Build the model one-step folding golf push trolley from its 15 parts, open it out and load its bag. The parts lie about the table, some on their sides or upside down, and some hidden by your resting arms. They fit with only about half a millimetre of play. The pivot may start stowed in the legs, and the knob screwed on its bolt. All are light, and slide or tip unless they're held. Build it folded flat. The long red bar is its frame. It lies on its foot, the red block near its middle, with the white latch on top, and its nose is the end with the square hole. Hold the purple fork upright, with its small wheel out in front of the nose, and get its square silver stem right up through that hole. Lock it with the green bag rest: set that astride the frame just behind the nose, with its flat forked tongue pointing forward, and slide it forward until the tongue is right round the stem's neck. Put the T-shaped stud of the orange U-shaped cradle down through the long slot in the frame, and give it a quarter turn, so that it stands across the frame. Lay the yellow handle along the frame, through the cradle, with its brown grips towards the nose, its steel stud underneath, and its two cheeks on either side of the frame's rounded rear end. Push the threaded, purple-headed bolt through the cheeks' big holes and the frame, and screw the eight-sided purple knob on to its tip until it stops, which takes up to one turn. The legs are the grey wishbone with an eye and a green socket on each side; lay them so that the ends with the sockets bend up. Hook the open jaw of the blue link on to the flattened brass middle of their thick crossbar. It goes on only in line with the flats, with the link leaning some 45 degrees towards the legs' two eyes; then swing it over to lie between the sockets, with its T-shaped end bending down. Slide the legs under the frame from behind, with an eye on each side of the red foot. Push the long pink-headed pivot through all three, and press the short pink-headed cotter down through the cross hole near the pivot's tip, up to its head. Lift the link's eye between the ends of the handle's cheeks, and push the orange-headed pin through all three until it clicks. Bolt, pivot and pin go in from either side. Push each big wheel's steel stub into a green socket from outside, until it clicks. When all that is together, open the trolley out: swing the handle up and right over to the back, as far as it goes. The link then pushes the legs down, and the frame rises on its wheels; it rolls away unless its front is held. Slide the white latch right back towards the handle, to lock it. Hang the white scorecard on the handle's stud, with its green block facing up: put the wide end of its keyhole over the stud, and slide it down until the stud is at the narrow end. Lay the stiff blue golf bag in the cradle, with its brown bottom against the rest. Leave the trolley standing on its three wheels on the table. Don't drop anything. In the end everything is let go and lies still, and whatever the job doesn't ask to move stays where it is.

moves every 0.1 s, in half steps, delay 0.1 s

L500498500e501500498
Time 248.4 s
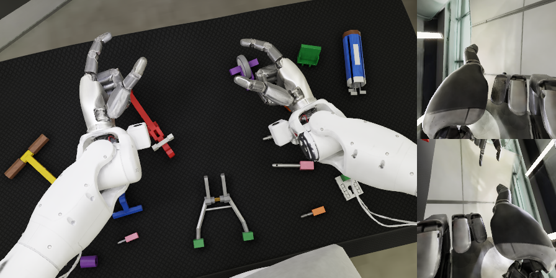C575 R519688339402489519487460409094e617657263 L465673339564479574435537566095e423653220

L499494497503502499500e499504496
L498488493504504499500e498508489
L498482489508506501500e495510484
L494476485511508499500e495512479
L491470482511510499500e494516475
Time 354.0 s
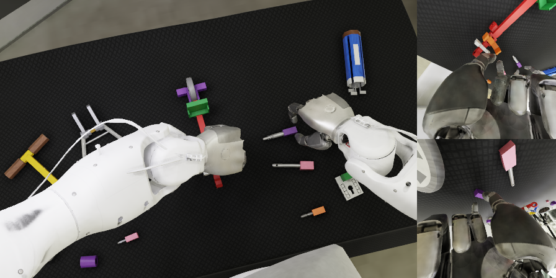C575 R554726318479598506519510402024e633665239 L509709298502596527595490529009e435619242

R498510499
R498510499
R496514501
R496516501
R496516501
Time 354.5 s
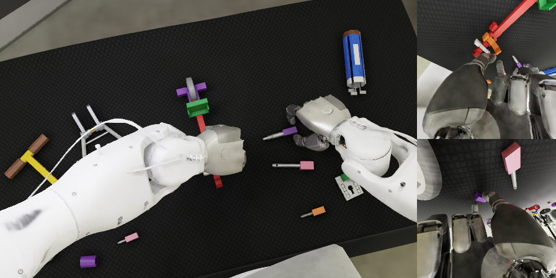C575 R553729318479598506519510402024e632666240 L509709298502596527595490529009e435619242

R496516501
R496510501
hold
hold
R501502498500500500475
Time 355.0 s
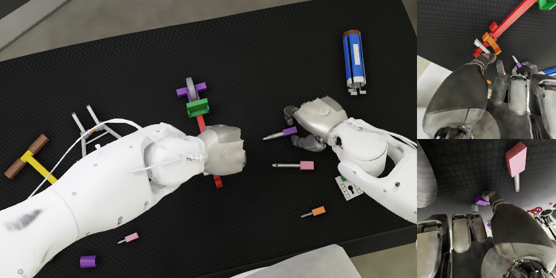C575 R553731319479598506519510402024e631668240 L509709298502596527595490529009e435619242

R501502498500500500475
R500500500500500500490
R500500500500500500490
R500500500500500500490
R500488500
R500476500
R500476500
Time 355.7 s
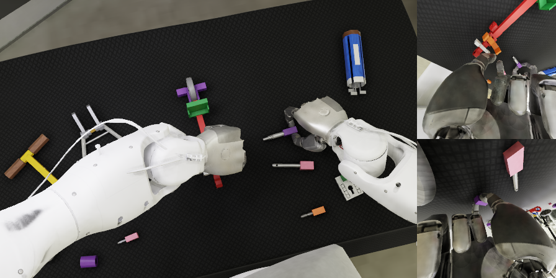C575 R553729318479598506519510402013e632667240 L509709298502596527595490529009e435619242

R500476500
R501472503
R501474503
R500488500
hold
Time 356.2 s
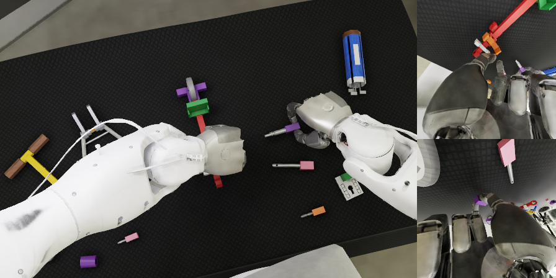C575 R553724319479598506519510402013e633665240 L509709298502596527595490529009e435619242

hold
hold
R496502505497498501490e497498508
R487510519497494503490e487496525
R479512535496488507490e479490543
R480508546496484507490e474484552
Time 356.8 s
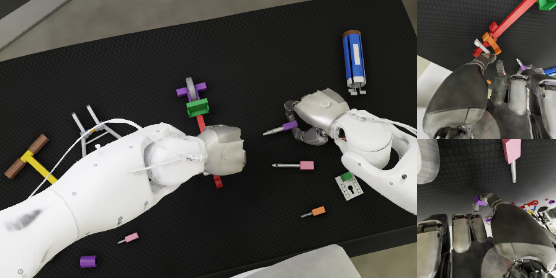C575 R551726322477597502524507403013e631664244 L509709298502596527595490529009e435619242

R487500549499486504490e475482548
R492496535499492502490e484486533
R497496516e493494514
R497498503
R498498499
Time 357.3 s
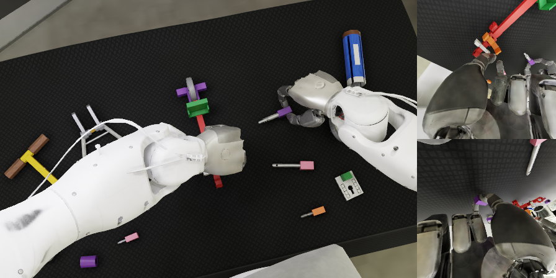C575 R549726329475597499530507405013e627661253 L509709298502596527595490529009e435619242

hold
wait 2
R491504507499498502490e490500509
R469512529500494500490e465498534
R446510553503488499490e437492559
R438498570506484496490e423480569
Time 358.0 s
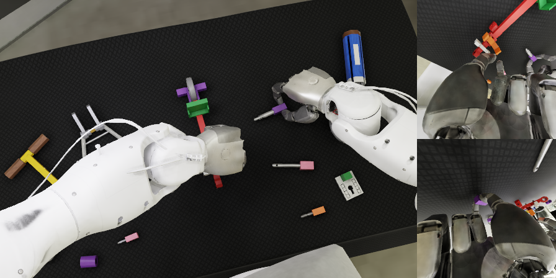C575 R543728335476597498535507406013e621660258 L509709298502596527595490529009e435619242

R446486570509486493490e427472564
R463480551508490494490e450476540
R485488520505496498490e480490514
R497498503
hold
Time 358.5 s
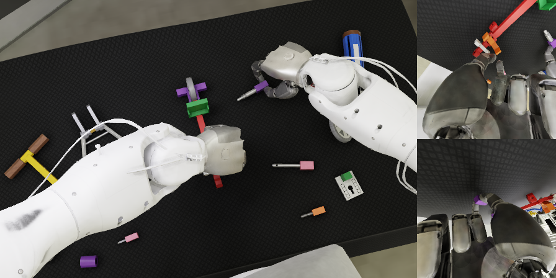C575 R536726346480598501541510409013e609656268 L509709298502596527595490529009e435619242

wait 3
R500508500
R501516498499498502490
R499520497
R498520499
R498512499
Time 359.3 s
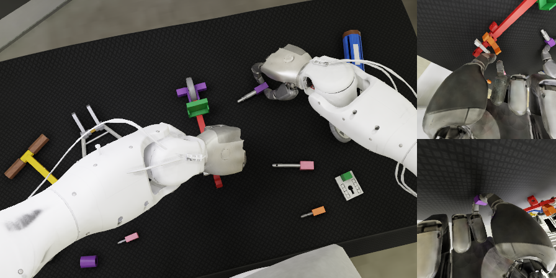C575 R536730346479598501542510410013e608657268 L509709298502596527595490529010e435619242

R498506499
R500506500
R501506498
R499504497
hold
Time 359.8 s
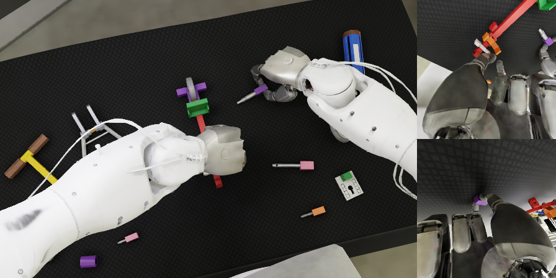C575 R536731346479598501542510410013e607658268 L509709298502596527595490529010e435619242

R500500500499500502514
R500500500499500502511
R500500500500500500507
hold
hold
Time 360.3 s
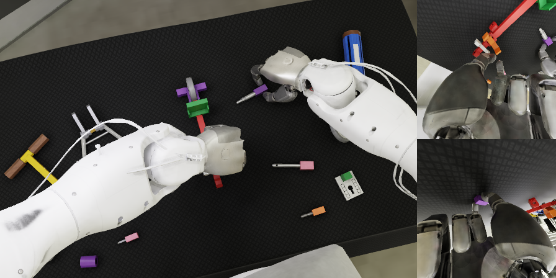C575 R536731345478598501542510410019e608658268 L509709298502596527595490529010e435619242

hold
R502488501
R504476499
R508474501
R508474501
R508474503
R508474503
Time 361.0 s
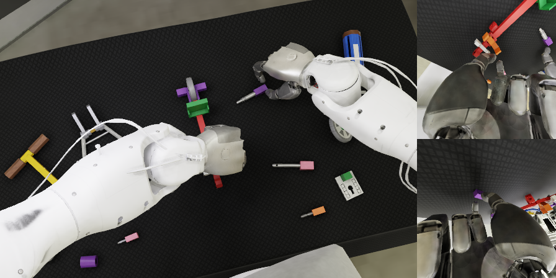C575 R537725345478598501542510410019e611656268 L509709298502596527595490529010e435619242

R504486499
R502496501
hold
hold
R502504501493500508500e497502501
R508512503483504526500e492508499
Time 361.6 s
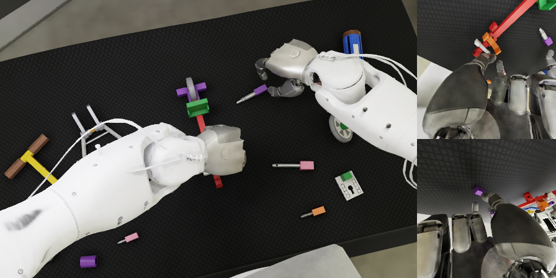C575 R538723346476597499542509410019e612655267 L509709298502596527595490529010e435619242

R513512506479506537500e490514499
R513506506486504529500e490510499
R503502503496502511500e496504499
R500500500
hold
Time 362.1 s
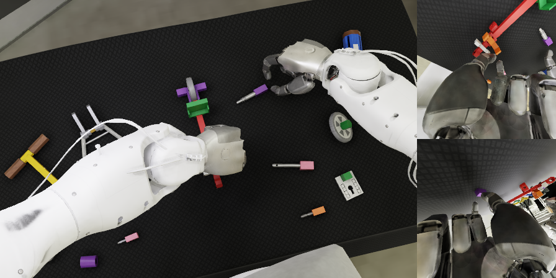C575 R540724347458590490537508408019e610657267 L509709298502596527595490529010e435619242

hold
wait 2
R494512498500500500506
R491522497500500500506
R489522496
R491518497
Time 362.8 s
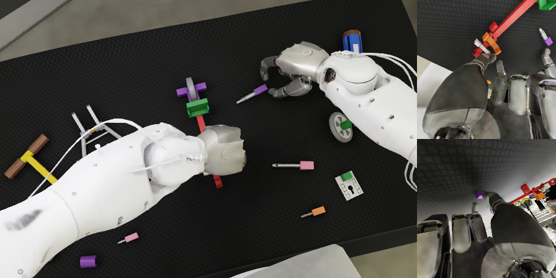C575 R539728346458590490537508407024e608658267 L509709298502596527595490529010e435619242

R491516497
R491516497
R491516497
R494510498
R496504499
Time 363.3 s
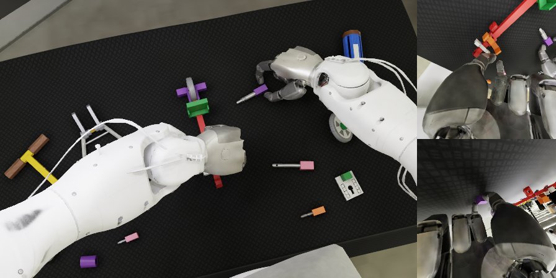C575 R537731346457590490537508407024e606660268 L509709298502596527595490529010e435619242

hold
R498502499500500500475
R500502500500500500475
R500500500500500500490
R500500500500500500490
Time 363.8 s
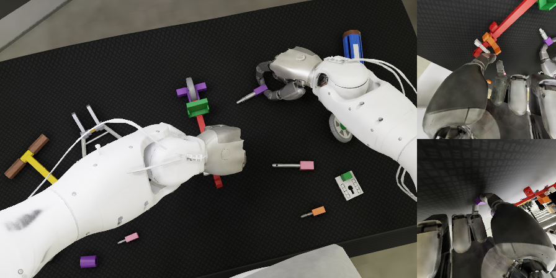C575 R537732346457590490537508407013e606660268 L509709298502596527595490529010e435619242

R500502500500500500490
R500488500
R500476500
R501474503
R502476501
R502472501
R501474503
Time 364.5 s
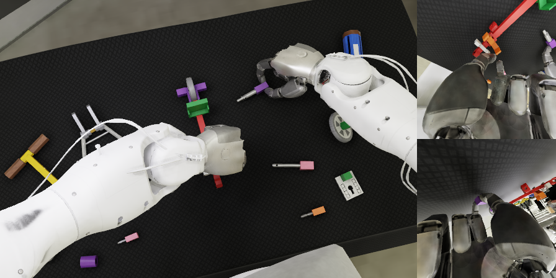C575 R537725346458590490537507407013e608658267 L509709298502596527595490529010e435619242

R501486503
R499496502
hold
hold
L499488502e499494497
L499466502e494482494
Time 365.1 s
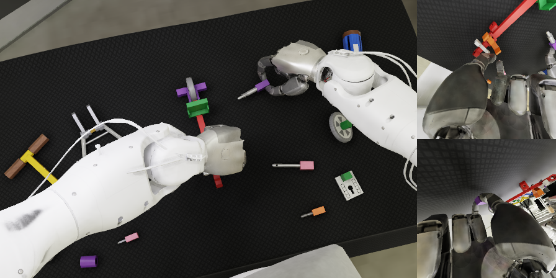C575 R537724346458590490537508407013e610657267 L509708298502596527595490529010e434618242

L499462502e494480494
L497482501e497490497
hold
hold
hold
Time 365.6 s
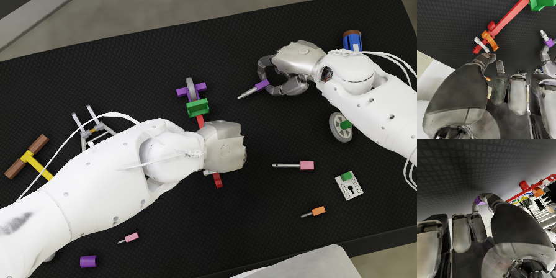C575 R537724346457590490537508407013e610657267 L509703298502596527595490529010e431616239

hold
L476504513500494500500e493504496
L411520543503480497500e472512478
L323540566506464494500e448524455
L243554559510452497500e432532432
L189564524510448501500e429534416
L172564476508448507500e436534410
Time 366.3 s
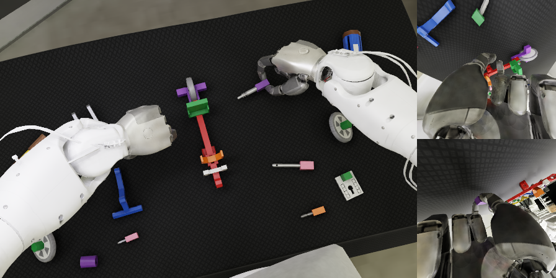C575 R537724346457590490537508407013e610657267 L455714311494594533579485559010e421621228

L196556431505454510500e447528410
L259540413503466510500e462520426
L356522433502480507500e478508452
L448508472501494504500e493502483
L491502495
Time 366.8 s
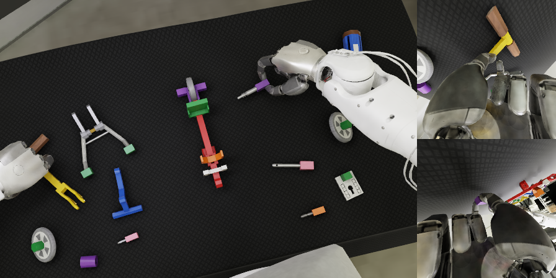C575 R537724346457590490537508407013e610657267 L403723295478592532562488577010e411626212

hold
hold
hold
L499504502500500500516
L499506502500500500516
L499508504500500500508
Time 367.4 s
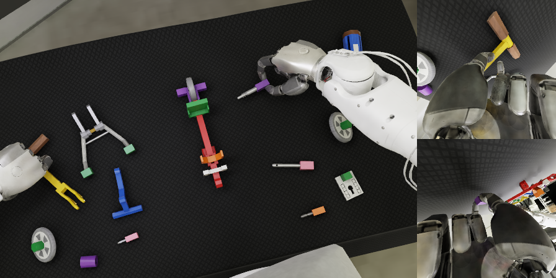C575 R537724346457590490537508407013e610657267 L403724296478592532563488577023e412627212

L499508504
L499510504
L499510504
L499508502
L499508504
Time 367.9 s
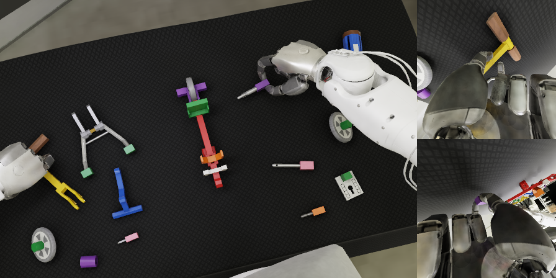C575 R537724346457590490537508407013e610657267 L403726297478592532563488577024e413629214

L498512506
L498516506
L498518506
L496518505
L499510502
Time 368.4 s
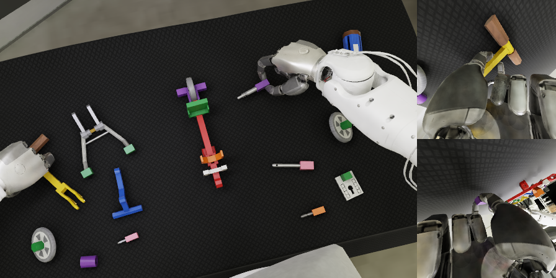C575 R537724346457590490537508407013e610657267 L401730298478592532563488577024e414631217

hold
hold
L500500500500500500475
L500500500500500500475
L500500500500500500491
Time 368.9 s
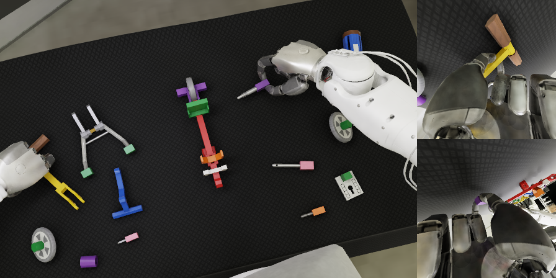C575 R537724346457590490537508407013e610657267 L402730298478592532563488577011e414632217

L500500500500500500491
L500500500500500500491
L500490500
L500478500
L497474501
L497474501
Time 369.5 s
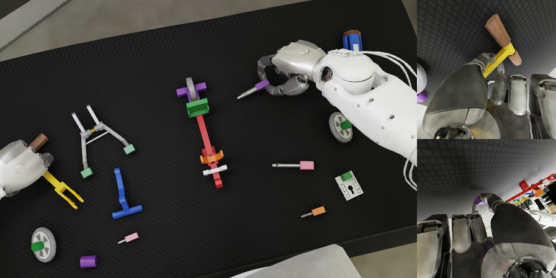C575 R537724346457590490537508407013e610657267 L402727298478592532563488577011e413630216

L498474499
L498476499
L498488499
hold
hold
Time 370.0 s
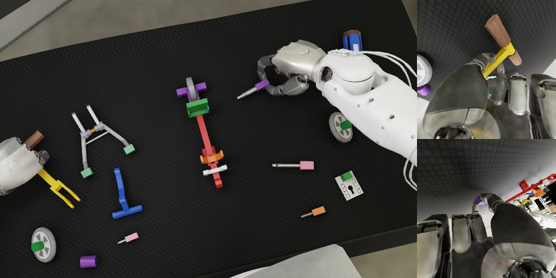C575 R537724346457590490537508407013e610657267 L402722298478592532563488577011e413626215

hold
L526494517500504500491e505496510
L594476560500514500491e517484537
L679450600503528499491e536468567
L748426609505540504491e555452587
L784414585505546510491e572436591
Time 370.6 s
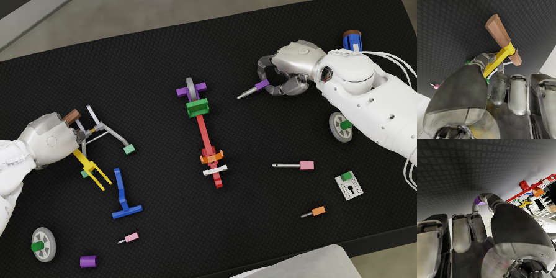C575 R537724346457590490537508407013e610657267 L437713315484592537576488564011e421620226

L786414541505548516491e587426585
L761426499505548523491e594422571
L712444469506544525491e592430553
L652464459507534523491e575444534
L584482470505520516491e547466518
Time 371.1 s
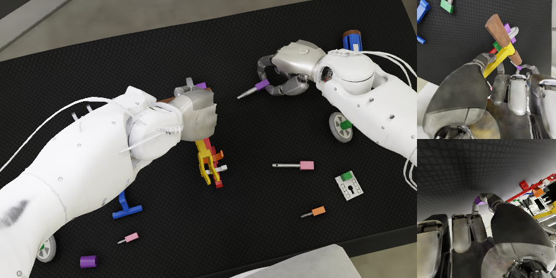C575 R537724346457590490537508407013e610657267 L499696315483586547596504528011e440604242

L530494487502506507491e519488507
L505498498
hold
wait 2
L499528502e504518508
L499582502e513550524
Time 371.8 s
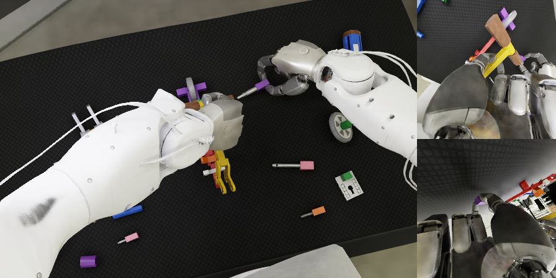C575 R537724346457590490537508407013e610657267 L502697314481585549596506526011e445602245

L501592496e517556525
L504546495e509528511
L503510499
hold
hold
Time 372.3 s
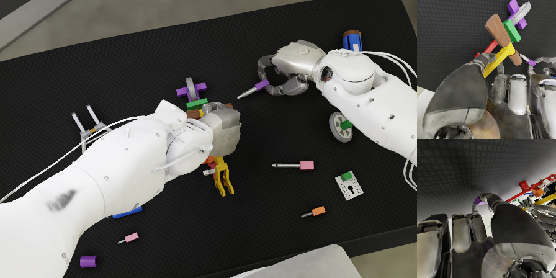C575 R537724346457590490537508407012e610657267 L502709313481586548596507526011e447609248

hold
L500504500
L500506500
L501506498
L501508498500502500491e517490506
L500508500e521488507
L501504503
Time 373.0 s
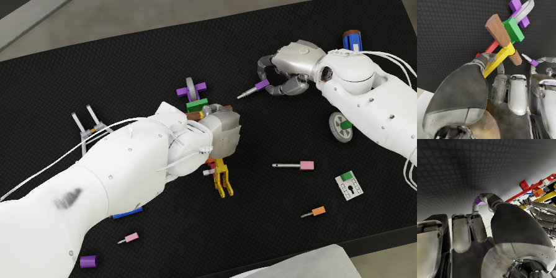C575 R537724346457590490537508407012e610657267 L503711313482586549597506525011e449609249

L500504500
hold
hold
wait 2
L500504500
L500506500
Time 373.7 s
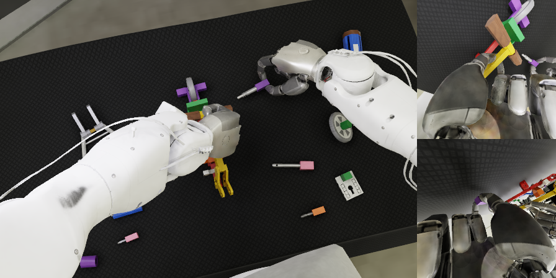C575 R537724346457590490537508407012e610657267 L503712313482586549597506525011e450608249

L500506500
L500508500
L498504499e515492505
L496500499e514486503
L496498501502502494491
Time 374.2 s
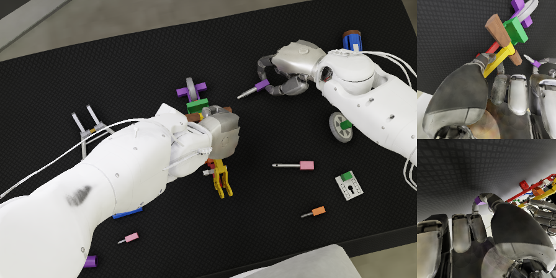C575 R537724346457590490537508407012e610657267 L502713313482586549597506525011e450609249

L494500498503502486491
L492502497503500484491
L494502498503500484491
L494502498503500484491e498498499
L492502499505498485491e502496501
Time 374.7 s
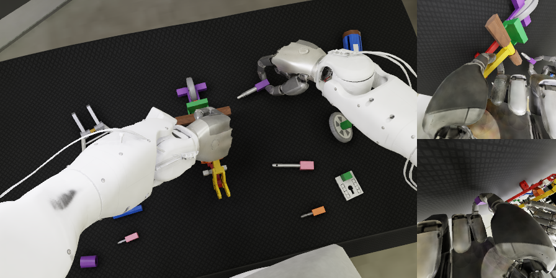C575 R537724346457590490537508407012e610657267 L501713312495586551597492524011e447610248

L496500501505500487491
L494502498503500486491
L496504501503500492491
L497506501e516494508
L500504500e524490510
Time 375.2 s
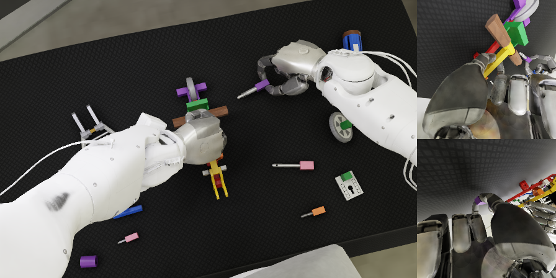C575 R537724346457590490537508407012e610657267 L500714312502584554596483524011e446611248

L502502501
L500504500
L500506500
Le513496505
Le513494505
